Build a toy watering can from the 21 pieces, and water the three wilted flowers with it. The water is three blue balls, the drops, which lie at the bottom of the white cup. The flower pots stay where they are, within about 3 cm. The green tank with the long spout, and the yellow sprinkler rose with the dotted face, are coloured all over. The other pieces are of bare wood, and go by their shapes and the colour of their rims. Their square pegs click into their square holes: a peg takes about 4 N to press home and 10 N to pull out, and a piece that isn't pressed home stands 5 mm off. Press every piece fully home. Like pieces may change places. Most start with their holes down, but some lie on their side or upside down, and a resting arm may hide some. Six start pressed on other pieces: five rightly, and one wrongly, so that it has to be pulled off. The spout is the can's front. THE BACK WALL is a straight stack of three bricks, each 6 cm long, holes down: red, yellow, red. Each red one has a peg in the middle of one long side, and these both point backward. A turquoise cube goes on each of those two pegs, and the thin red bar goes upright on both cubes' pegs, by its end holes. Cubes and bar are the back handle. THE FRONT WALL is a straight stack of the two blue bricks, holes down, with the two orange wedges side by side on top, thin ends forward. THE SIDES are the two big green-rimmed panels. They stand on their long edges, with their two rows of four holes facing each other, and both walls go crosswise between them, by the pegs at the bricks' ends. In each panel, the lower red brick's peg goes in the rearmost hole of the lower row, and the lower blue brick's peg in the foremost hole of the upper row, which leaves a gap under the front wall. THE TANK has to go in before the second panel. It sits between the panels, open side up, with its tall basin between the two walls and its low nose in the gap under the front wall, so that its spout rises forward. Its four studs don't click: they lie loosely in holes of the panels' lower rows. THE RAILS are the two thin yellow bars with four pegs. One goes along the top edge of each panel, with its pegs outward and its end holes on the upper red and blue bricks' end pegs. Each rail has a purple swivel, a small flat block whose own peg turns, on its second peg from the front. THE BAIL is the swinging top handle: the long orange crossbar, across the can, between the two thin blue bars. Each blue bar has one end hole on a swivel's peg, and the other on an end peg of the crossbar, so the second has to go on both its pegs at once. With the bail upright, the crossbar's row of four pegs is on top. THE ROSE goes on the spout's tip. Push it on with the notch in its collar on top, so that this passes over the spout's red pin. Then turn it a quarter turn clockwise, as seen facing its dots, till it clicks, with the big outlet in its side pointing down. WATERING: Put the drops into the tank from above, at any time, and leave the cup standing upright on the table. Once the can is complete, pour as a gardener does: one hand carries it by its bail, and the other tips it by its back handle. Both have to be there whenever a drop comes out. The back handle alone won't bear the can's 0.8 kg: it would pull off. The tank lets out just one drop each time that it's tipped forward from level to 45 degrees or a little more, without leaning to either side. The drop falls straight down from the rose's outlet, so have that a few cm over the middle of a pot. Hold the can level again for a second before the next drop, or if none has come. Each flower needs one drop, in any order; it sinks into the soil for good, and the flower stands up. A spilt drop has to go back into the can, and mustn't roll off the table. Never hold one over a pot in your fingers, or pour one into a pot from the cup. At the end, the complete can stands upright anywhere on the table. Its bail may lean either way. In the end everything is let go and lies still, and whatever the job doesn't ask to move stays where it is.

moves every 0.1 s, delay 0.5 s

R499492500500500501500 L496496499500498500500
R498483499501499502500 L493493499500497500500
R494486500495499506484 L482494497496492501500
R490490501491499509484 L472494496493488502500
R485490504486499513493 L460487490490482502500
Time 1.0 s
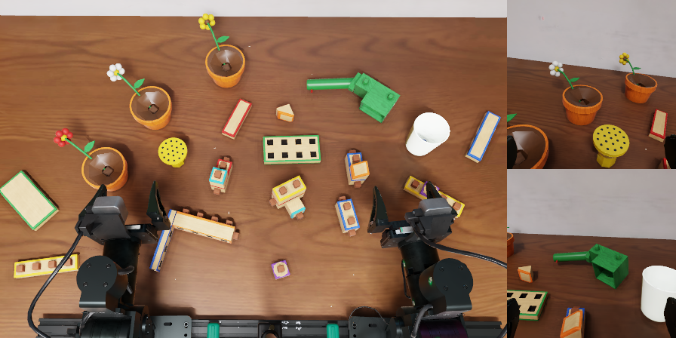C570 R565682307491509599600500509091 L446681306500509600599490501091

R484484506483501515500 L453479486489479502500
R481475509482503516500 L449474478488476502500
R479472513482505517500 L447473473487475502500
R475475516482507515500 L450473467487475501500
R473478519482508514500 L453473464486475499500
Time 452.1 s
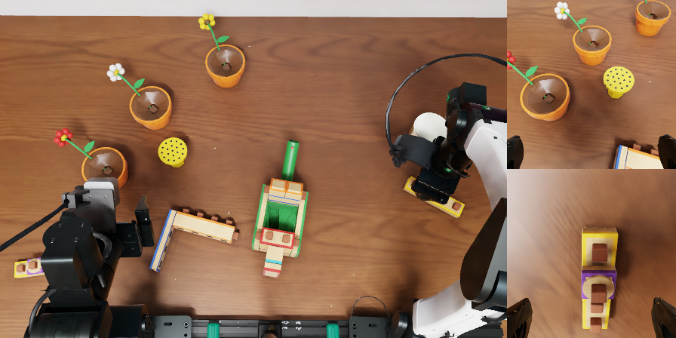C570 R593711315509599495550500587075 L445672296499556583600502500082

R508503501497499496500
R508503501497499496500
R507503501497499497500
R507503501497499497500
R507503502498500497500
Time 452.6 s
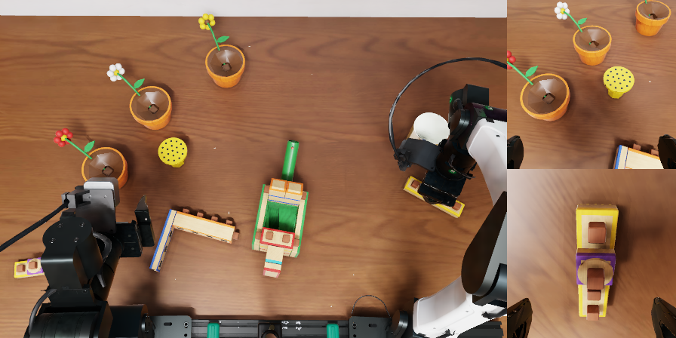C570 R595712314512599493549500587075 L445672296499556583600502500082

R507503502498500497500
R507503501497500497500
R507503501497500497500
R507503501498500497500
R507502502498500497500
R506502501498500497500
R506502501498499497500
R506502501498499497500
R506502501497500497500
R506502501497500497500
R506502502498500497500
R507502502498500496500
R506502502498500497500
R506502502498499497500
R506502502498499497500
R506502501498500497500
R506502501498500497500
R506502501498500497500
R507504501497500497500
R507506500498501496500
R509511500498502496500
R510516498498502496500
R510523493496503497500
R510527490494503497500
R509528490494502497500
R508527491494501497500
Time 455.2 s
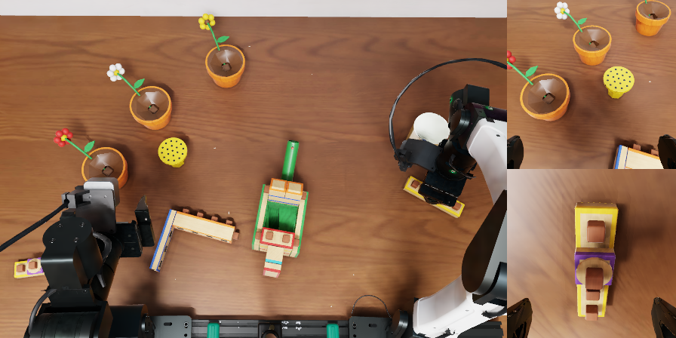C570 R595712315513599494549499587075 L445672296499556583600502500082

R507523491495501497500
R507520491495501497500
R506517491495500497500
R506515491494500497500
R506513491494500497500
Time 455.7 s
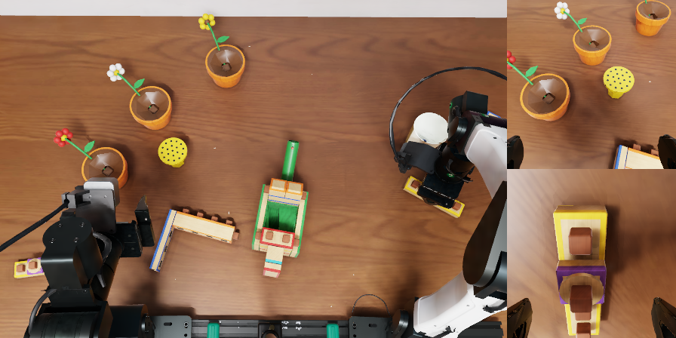C570 R598720315513599495551497586075 L445672296499556583600502500082

R506511492495500497500
R506510492495500497500
R506509492495500498500
R505509493495500498500
R505508493495500498500
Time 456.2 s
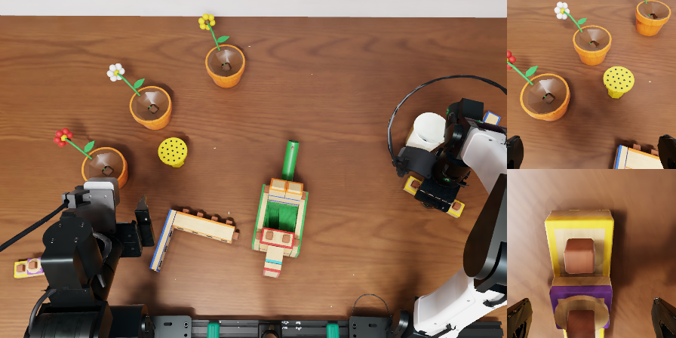C570 R598724315513599494551498586075 L445672296499556583600502500082

R504508493495500497500
R504508494496500497500
R504508494495500497500
R504508493495499498500
R504507493495499498500
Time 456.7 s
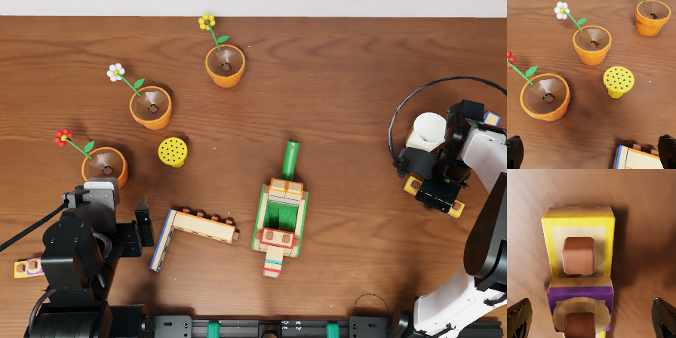C570 R599724314513599494552498585075 L445672296499556583600502500082

R504507493495499497500
R504507494495500497500
R504507493495500497500
R504507494496500497500
R504507494496499497500
R504507493495500498500
R504507493495500498500
R504507494496500497500
R504507494496500497500
R504507493495500498500
R504507494495499498500
R504507494496499497500
R504507494496500497500
R504507494495500498500
R504506494495500498500
R504506494496500497500
R506508494495500496500
R506510491494499496500
R507511490493499496500
R506512490493499496500
R506511491493500496500
R505509492494500496500
R503505495496500498500
R502501498499500499500
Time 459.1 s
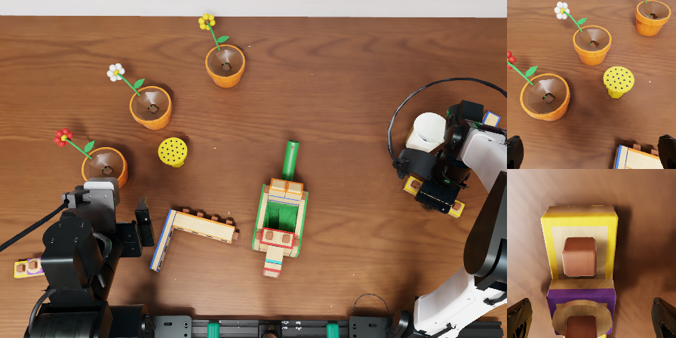C570 R599725314514599493552498586075 L445672296499556583600502500082

R502501498
R502501497
R502501497
R502501497
R502501497
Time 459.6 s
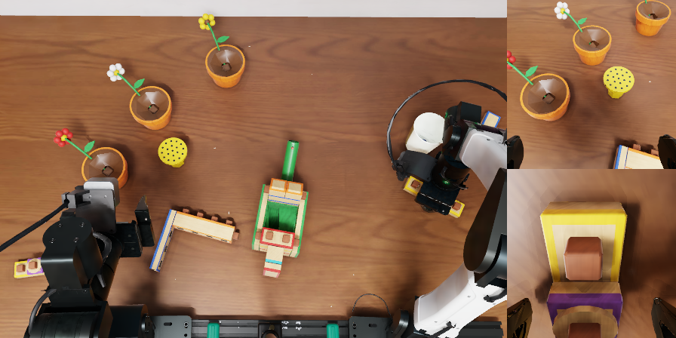C570 R599726313515598491552500586075 L445672296499556583600502500082

R502501497
R502501498
R502501498
R502501498
R502501498
R502501498
R502500499
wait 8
R500501500499500500460
R500501500499500500460
R500501501500500500460
R500501502500500500464
R500501501500500500469
R500501501500500500469
R500501501500500500469
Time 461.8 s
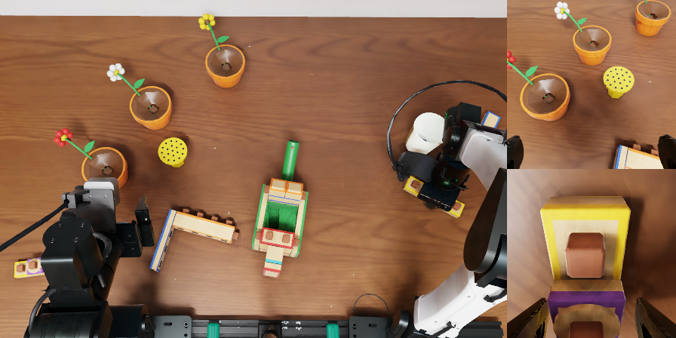C570 R600726313516598491552499586045 L445672296499556583600502500082

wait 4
R501493506502500500490
R502486511504500499490
R502481511504504500490
R501478506504507501490
R498478496504515502490
R496478489505523502490
R493479483505534502490
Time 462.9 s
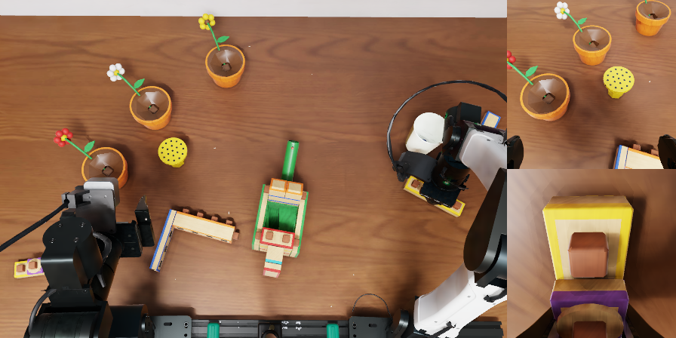C570 R600726313516598491552499586031 L445672296499556583600502500082

R490484476504543503490
R487490470503552503490
R486492469503558503490
R485494472502559502490
R484496474501558501490
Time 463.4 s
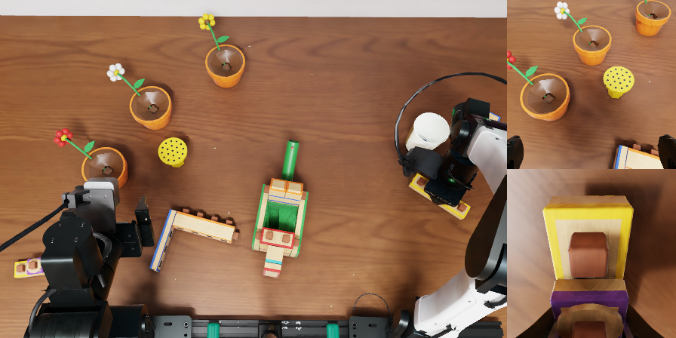C570 R600720310515598489563500577031 L445672296499556583600502500082

R485502479501551501490
R487505482500545500490
R490509487500533500490
R492512492501524500490
R494513496502515501490
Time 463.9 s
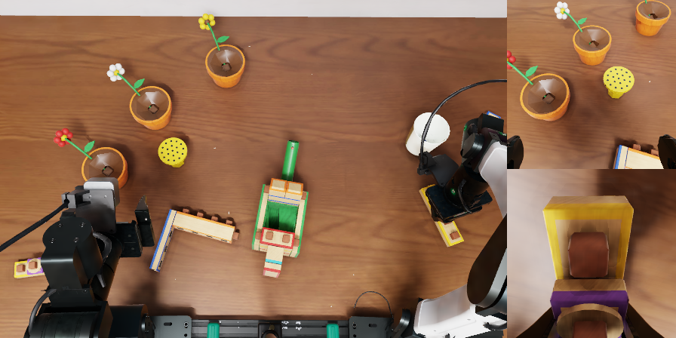C570 R596717296504598482598499519031 L445672296499556583600502500082

R494513497501509501490
R495512498500505502490
R495512497500504502490
R495512496499503502490
R494510496499502502490
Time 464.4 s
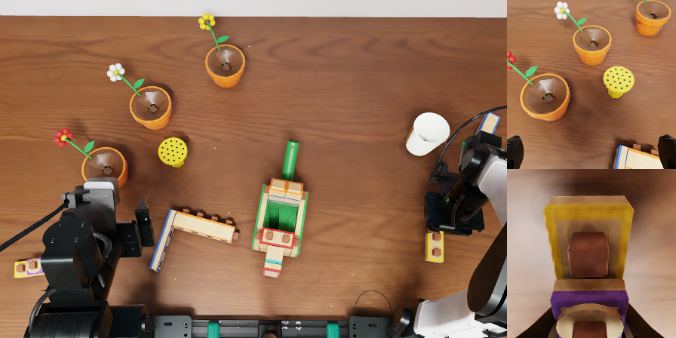C570 R593721290499598480598498482031 L445672296499556583600502500082

R495509497499502502490
R495507497
R495506497
R495505497
R495504497
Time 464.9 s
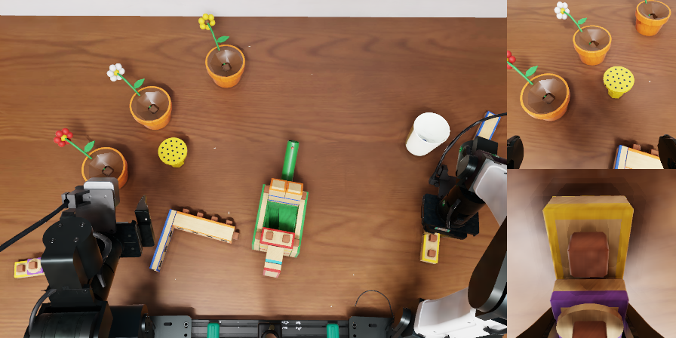C570 R593725290498598482597497477031 L445672296499556583600502500082

R495504497
R495504497
R495504497
R495504497
R495504497
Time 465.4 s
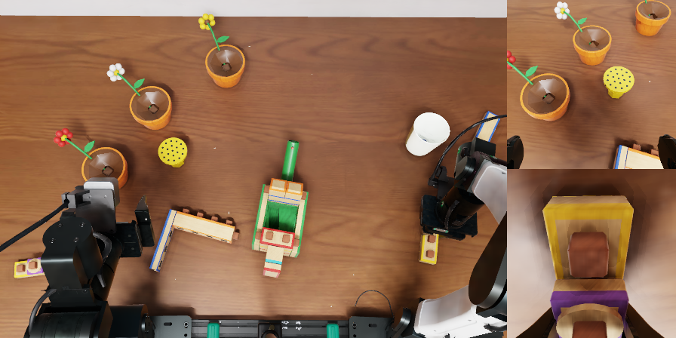C570 R593726290498598482597497476031 L445672296499556583600502500082

R495504497
R495504497
R495504497499500502521
R496504497499500502521
R496503497499500502517
R497501499
R498500500
R498500500
R500495506502500500500
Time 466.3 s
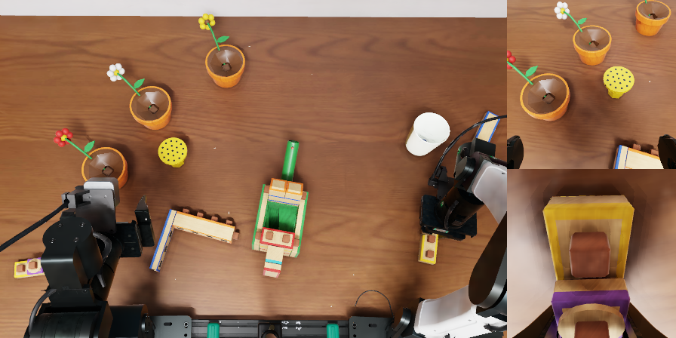C570 R593727290498598481597497475042 L445672296499556583600502500082

R502490511504500500500
R503487512504500499500
R503483514505500499500
R503478512504498499500
R503474512504497498500
R503469514505493497500
R503467514505488496500
R501466514503478494500
R499466514501469493500
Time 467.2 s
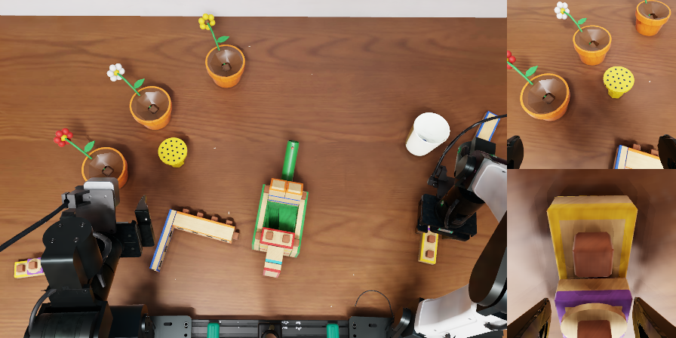C570 R592725290497598480597498475051 L445672296499556583600502500082

R498469512499459492500
R499473510497452492500
R498477508494447491500
R499479508492443491500
R499482509491442491540
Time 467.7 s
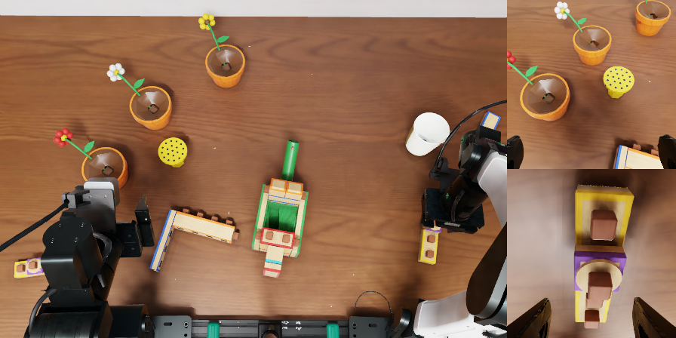C570 R592717292500598479599497486051 L445672296499556583600502500082

R500485510490442491540
R500487510489445490518
R501490510489448490500
R503494507490457491500
R504497505491464492500
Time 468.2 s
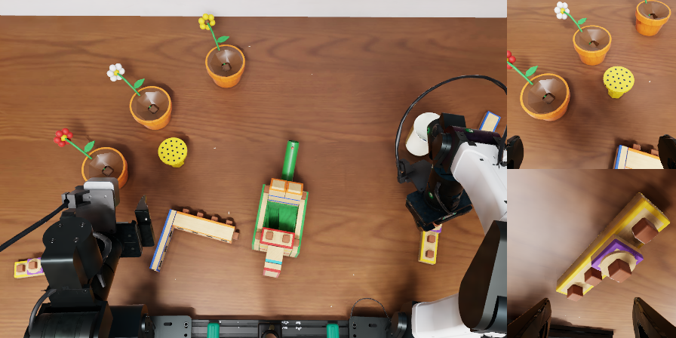C570 R589711294522594475585493552072 L445672296499556583600502500082

R505497503493474493500
R505498502495482495500
R505497502497488496500
R504497502499492497500
R502497501499494497500
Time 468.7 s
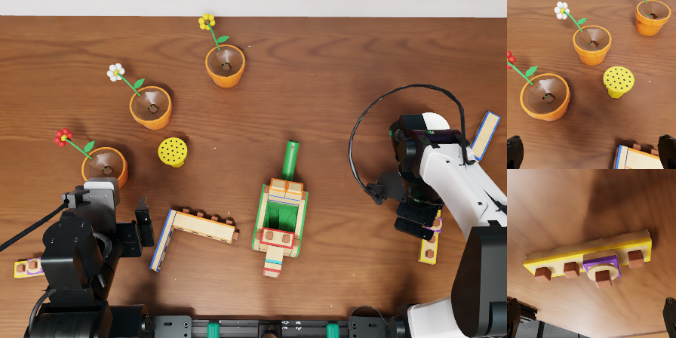C570 R588710297542589482544498590090 L445672296499556583600502500082

R501496500500496498500
R501496501500496498500
R501496501500497498500
R501496501500497498500
R501496502501497498500
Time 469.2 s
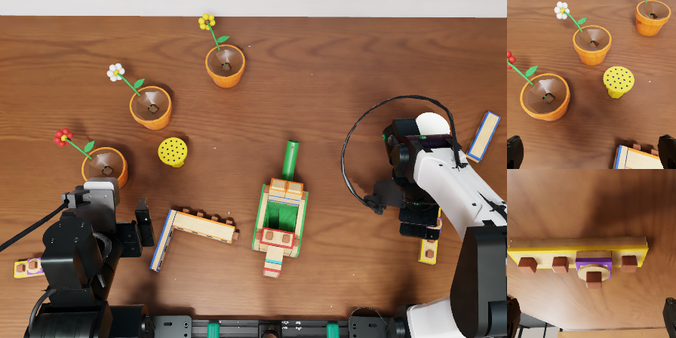C570 R589711298547587485529501596090 L445672296499556583600502500082

R501496502501497498500
R501496501500497498500
R500496501500497499500
R500496502501497499500
R500496502501497499500
R500496501501497499500
R500496501500497499500
R500496501500497498500
R500496502501497498500
R500496502501497499500
R500496502501497499500
R500496502501497499500
R500496501501497499500
R500496501500497498500
R500496501500497498500
R500496502501497499500
R500496502501497499500
R500496502501497499500
R500496501501497498500
R501498501501497498500
R502499501501497498500
R505503501501496498500
R508507500501496498500
R510510498500496498500
R513512497499496498500
R514512496499497497500
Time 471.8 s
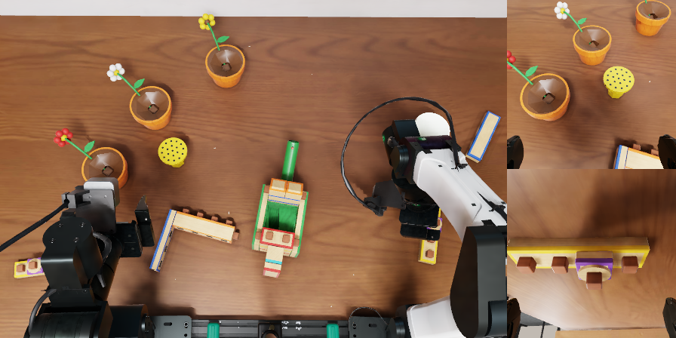C570 R590711298548586485528501596090 L445672296499556583600502500083

R513513495498497497500
R512511494497497498500
R511509495497497498500
R509506496497498498500
R507505497497498498500
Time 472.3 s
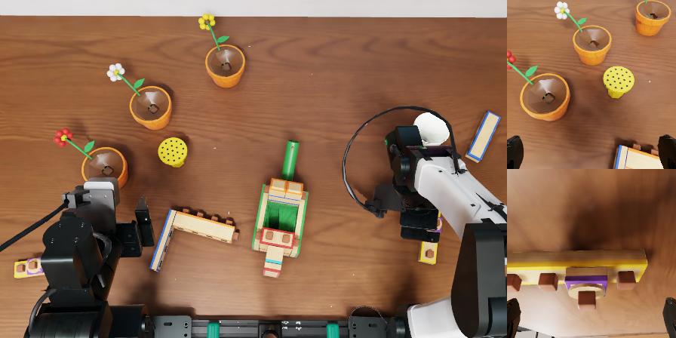C570 R592717299548587490526497597090 L445672296499556583600502500083

R506503497497498498500
R505501498498498498500
R504500498498498498500
R504499498
R504499498
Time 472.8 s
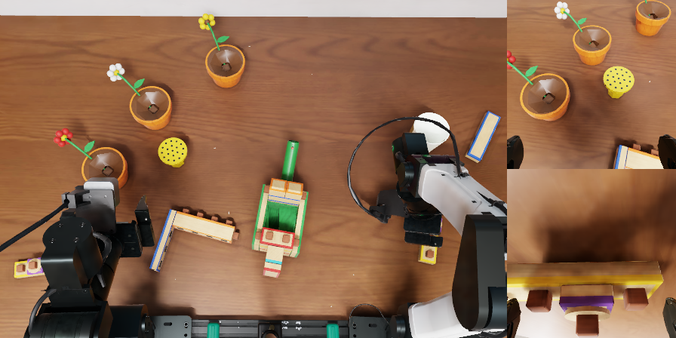C570 R595721298548587489525498597090 L445672296499556583600502500083

R504499498
R504499498
R504499498
R503499499
R502499500
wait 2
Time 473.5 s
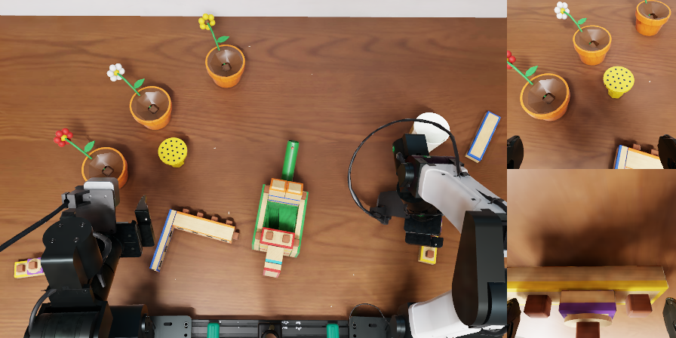C570 R595722297549587489524499597090 L445672296499556583600502500083

hold
L497501501498499500500
L495502501496499501500
L490504503491497503508
L484503504488496505508
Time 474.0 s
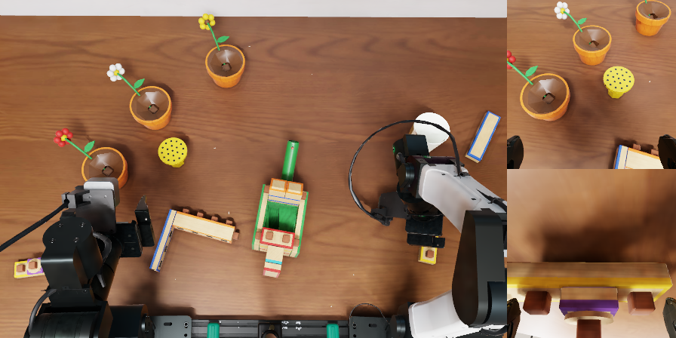C570 R596722297550586488523500597090 L445672296499556583600502500083

L474502506483493507500
L466503506479492509500
L460506506474492510500
L456507505472492510500
L452509503471494509500
L450510501471495508500
L450512497470496505500
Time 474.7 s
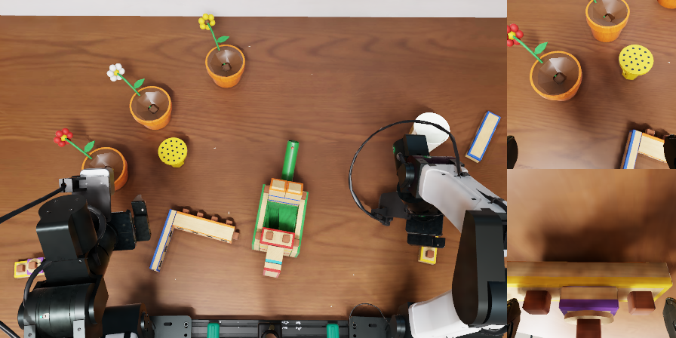C570 R596722297550586488523500597090 L439677297491574567600505507089

L450514495470497503500
L449515492470498500500
L449518489470499497500
L451521485471500494500
L452523482472501492500
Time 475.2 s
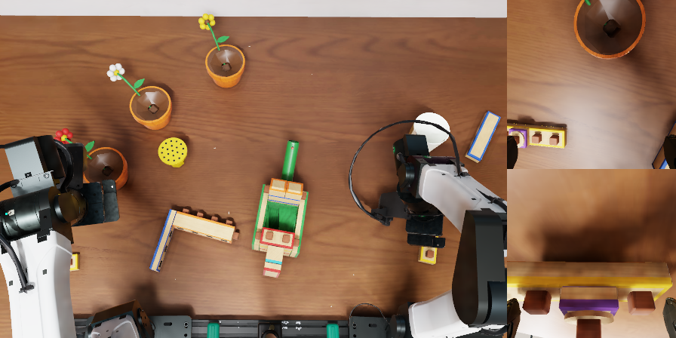C570 R596722297550586488523500597090 L423684298482594529598514513090

L456525479474502490500
L459526477476502489500
L467524478481503490500
L473522479485503491500
L482514484490503494500
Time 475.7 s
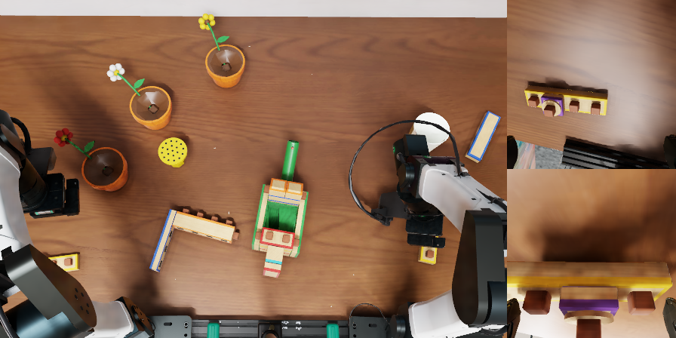C570 R596722297550586488523500597090 L403695293492598480598511514090

L487510488494503496500
L491504492497503498500
L493502495498502500500
L494501496
L495501497
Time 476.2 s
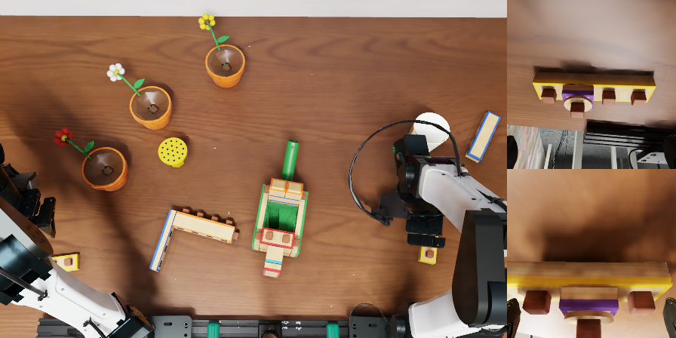C570 R596722297550586488523500597090 L392706285506590456599500513090

L495501497
L495502497
L495502497
L495502497
L495502497
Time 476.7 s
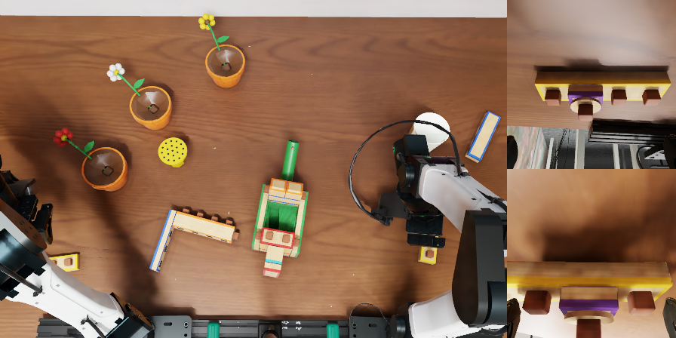C570 R596722297550586488523500597090 L391707283508588453599498512090

L495502497
L496501498
L497500499
L498500500
L498500501
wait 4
